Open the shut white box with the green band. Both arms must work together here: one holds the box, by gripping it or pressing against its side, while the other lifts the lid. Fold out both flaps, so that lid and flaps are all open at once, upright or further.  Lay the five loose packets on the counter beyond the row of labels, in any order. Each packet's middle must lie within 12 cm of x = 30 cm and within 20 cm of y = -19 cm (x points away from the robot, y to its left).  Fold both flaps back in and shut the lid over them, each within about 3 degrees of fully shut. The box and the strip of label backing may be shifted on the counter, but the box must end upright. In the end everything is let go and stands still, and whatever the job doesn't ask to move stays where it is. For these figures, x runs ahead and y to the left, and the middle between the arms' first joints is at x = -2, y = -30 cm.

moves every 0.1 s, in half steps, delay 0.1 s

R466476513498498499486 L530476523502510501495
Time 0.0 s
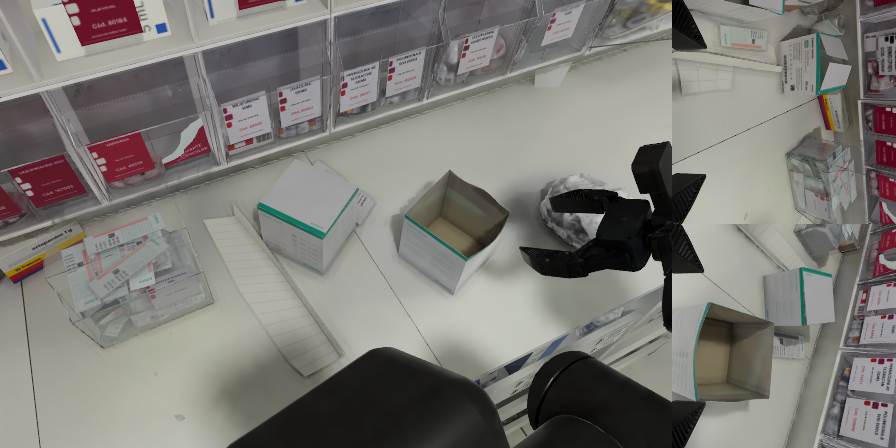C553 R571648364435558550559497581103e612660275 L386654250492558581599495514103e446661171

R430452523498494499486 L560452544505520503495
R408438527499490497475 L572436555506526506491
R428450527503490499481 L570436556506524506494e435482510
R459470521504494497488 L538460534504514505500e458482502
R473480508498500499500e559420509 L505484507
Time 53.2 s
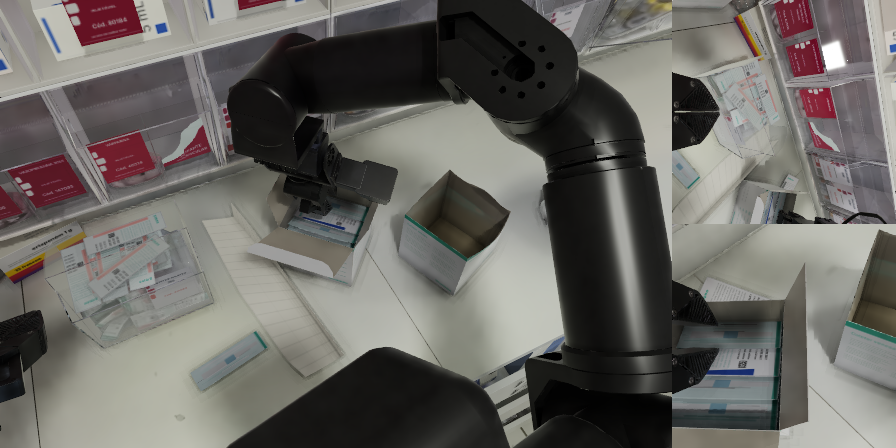C553 R499665391515589544470546417020e544569340 L426616308499561579600500501000e395598188

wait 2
R504510502
R504518505
R505516503
R505516503
R504516505
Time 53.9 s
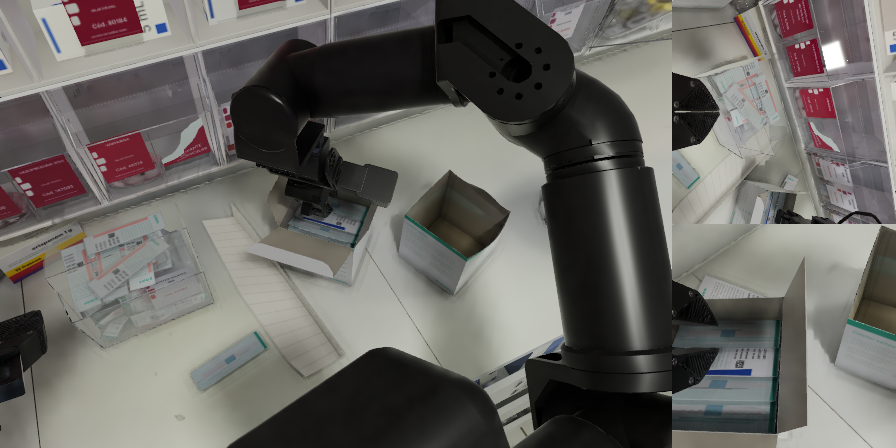C553 R499668392515589544470546417020e544570341 L426616308499561579600500501000e395598188

R507518504
R505516503
R505516503
R505514503
R505512503
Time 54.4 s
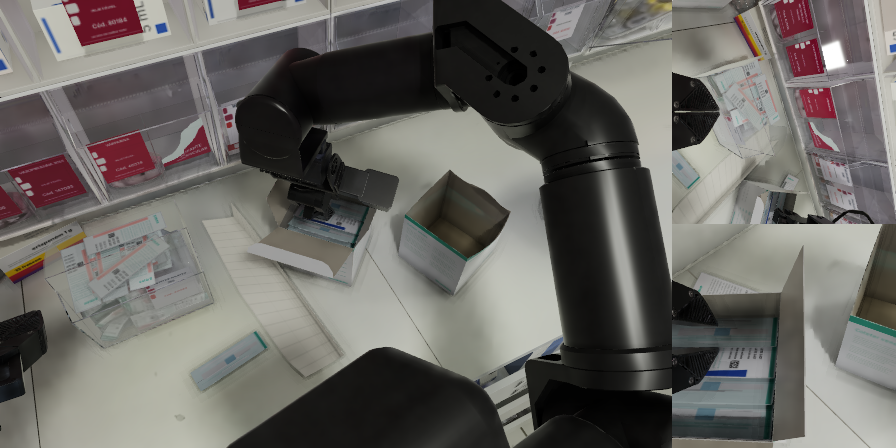C553 R500671393515589544470546417020e544572342 L426616308499561579600500501000e395598188

R504508502
R502508501
R503510504
R503510504
R503508504
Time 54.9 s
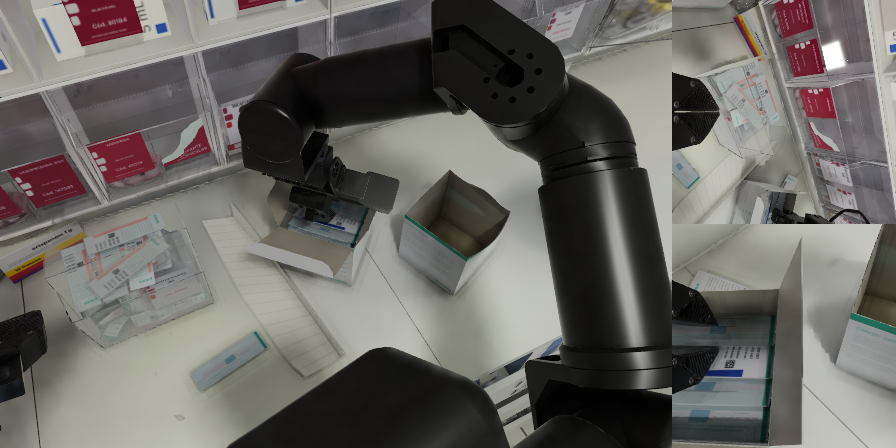C553 R501673393515589544470546417020e544573342 L426616308499561579600500501000e395598188

R503506504
R503506504
R503508504
R503506504
R503506504
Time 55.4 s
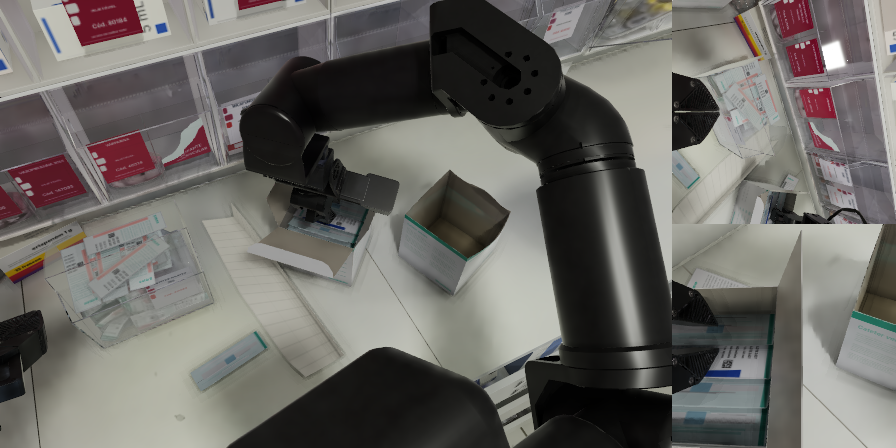C553 R501675394515589544470546416020e544574343 L426616308499561579600500501000e395598188

R503504504
R502506501
R501506503
R503506504
R504508502
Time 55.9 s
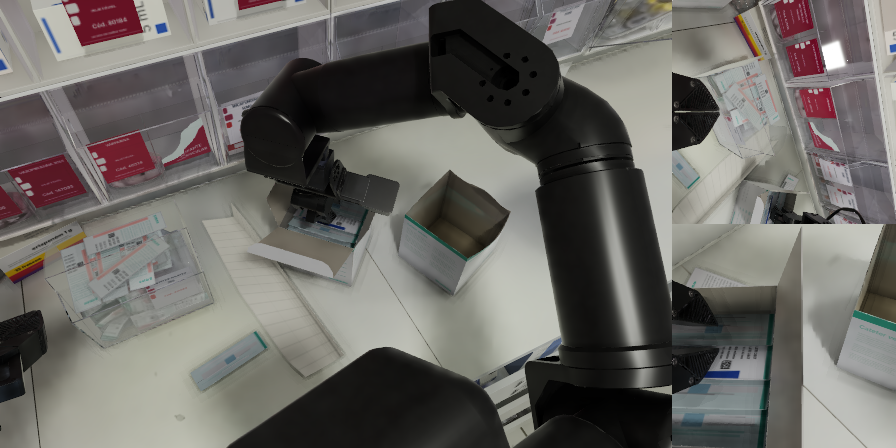C553 R501675395515589544470547417020e544575343 L426616308499561579600500501000e395598188

R502510501
R502510501
R503510499e503514506
R504510497e503514506
R502510496
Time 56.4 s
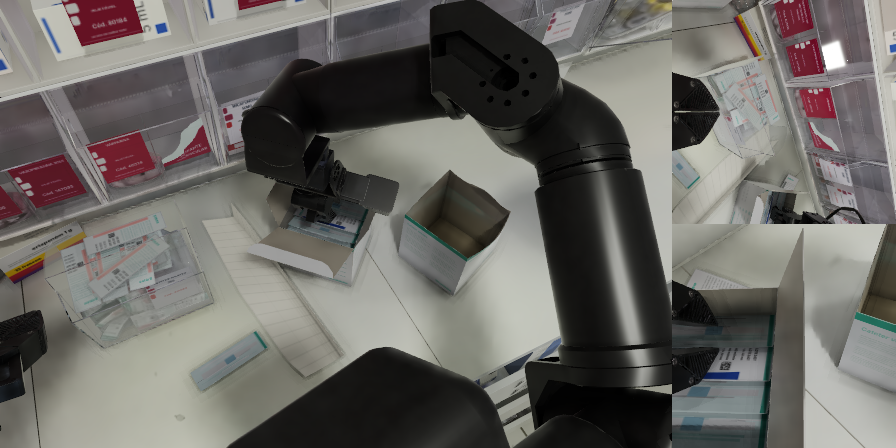C553 R501675395515588544470547417020e545576343 L426616308499561579600500501000e395598188

R502510496
R504508497
R504508497
R502510496
R502510496
R504508497
R506510497494502499500
R510512494492502498500
R512510500502502496500
R512510502508500493500
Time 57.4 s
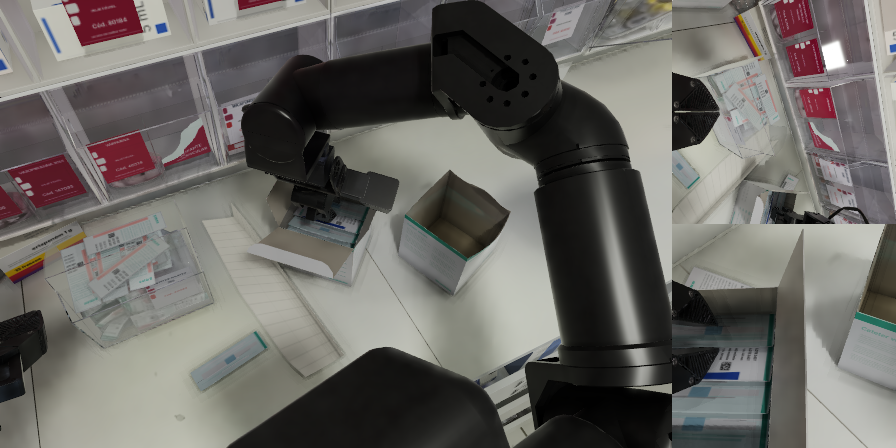C553 R501675395515589544469546417020e544576344 L426616308499561579600500501000e395598188

R513506505511500492500
R512500507513500493500
R514494508511500492500
R512490507508500493500
R508488507506500497500
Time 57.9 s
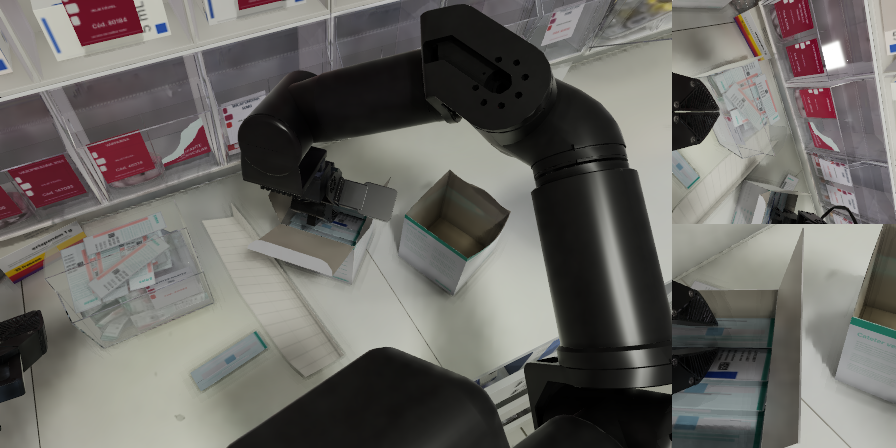C553 R503674396519583552472555422020e543575343 L426616308499561579600500501000e395598188

R504488509
R503494506
R503500506
R504504505e507514508
R504506505e507516508
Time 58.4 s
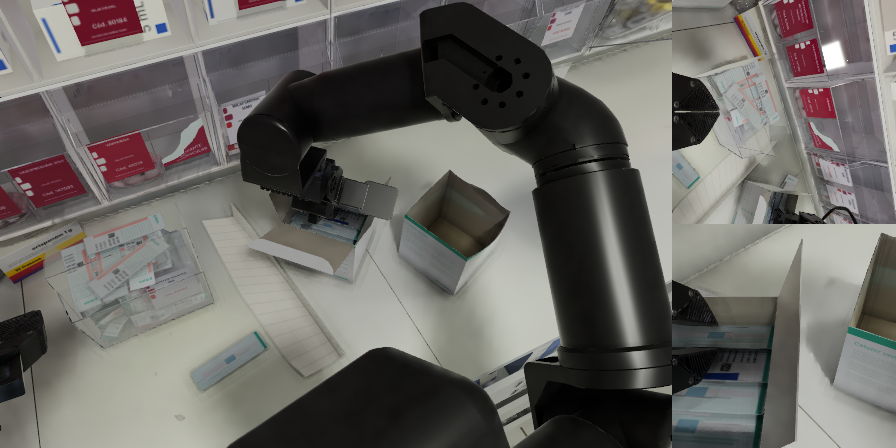C553 R503673397520582553473557422020e543575343 L426616308499561579600500501000e395598188

R501508503
R501504503
R501502503
R503504504
R503504504
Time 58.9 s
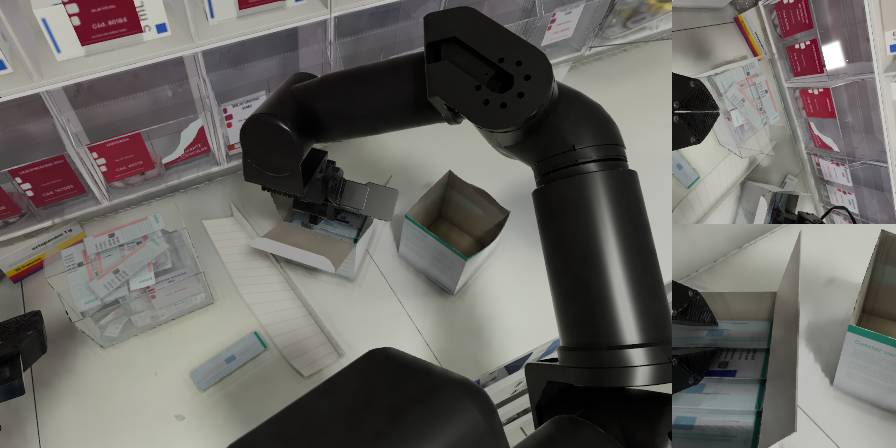C553 R503675398520582553473557422020e544577344 L426616308499561579600500501000e395598188

R501506503
R501506503
R502508505
R502508505
R502508501
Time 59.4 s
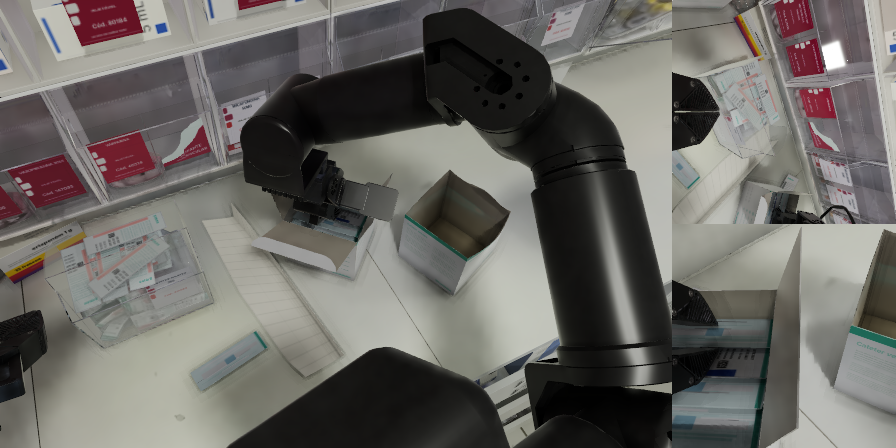C553 R503675398520582553473557422020e544577344 L426616308499561579600500501000e395598188

R503506499
R502506501
R502506501
R503506499
R503508499
R503508499
R503506499
R502500501500502500500
R501494503502504501500
R502492505
R502490508
R501486510
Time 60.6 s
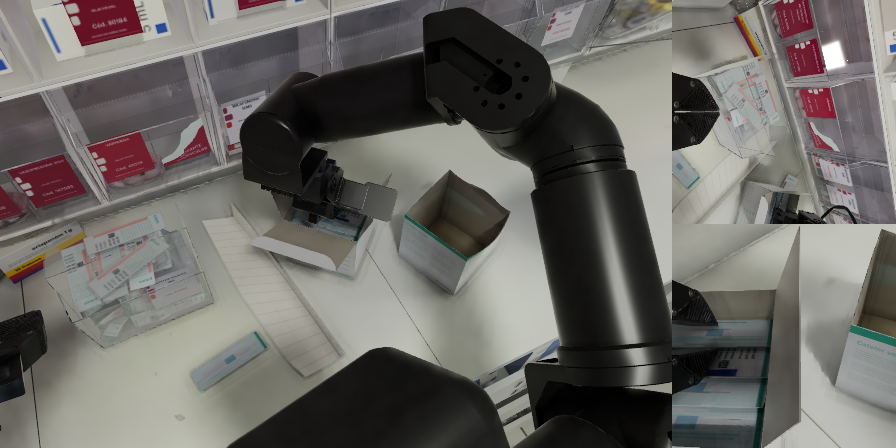C553 R503674398520582553471557423020e544577344 L426616308499561579600500501000e395598188

R503484511
R503484511
R501486510
R502494505
R501500503
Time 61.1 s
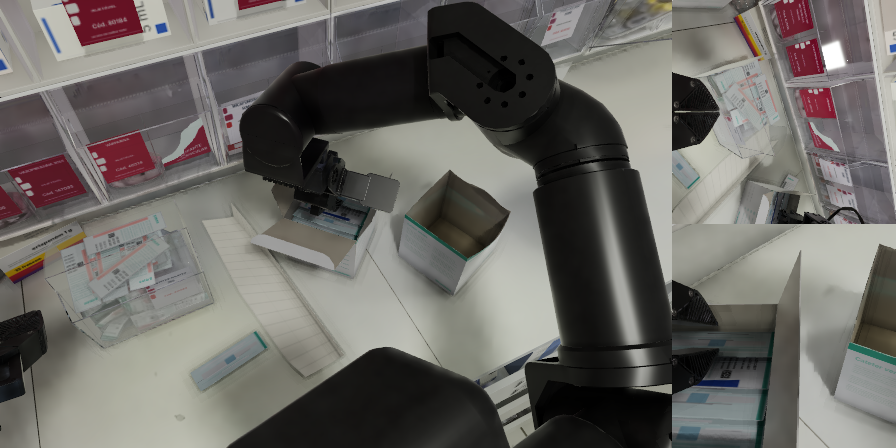C553 R504672400520582554471558423020e544576344 L426616308499561579600500501000e395598188

R501504503
R499504502
R499506502
R499504502
R499504502
